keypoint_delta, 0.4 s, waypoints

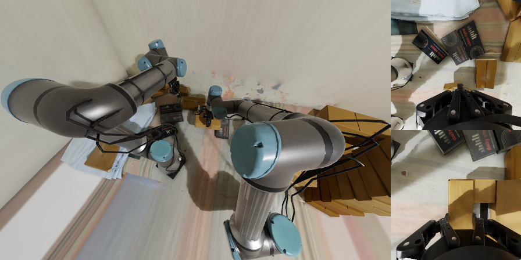R 97 673 573, -5 100 7, 10 -7 99, 63. L -121 483 666, 26 97 -2, 22 -4 97, 1. Camera 760, 0 80 60, 100 0 0

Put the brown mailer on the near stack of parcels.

R585399367520497542473500458 L500500500499500496501500505
